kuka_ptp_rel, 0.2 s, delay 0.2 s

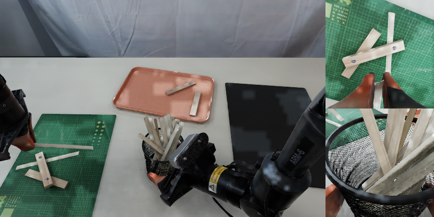R joints 45 116 -21 -6 -64 2, 253 -17 36, 57 69 -45, 77 -64 -1, 87. L joints 4 91 -54 -2 60 -108, 257 277 104, -1 -1 -100, 96 27 -1, 6. Camera -12 -14 483, 70 1 -72, 0 -100 -1

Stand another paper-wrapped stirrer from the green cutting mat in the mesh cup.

R: GRIP(78.1)
L: PTP_REL {A1 -0.28, A2 -0.01, A3 0.07, A4 0.15, A5 0.01, A6 0.11}
L: GRIP(0.0)
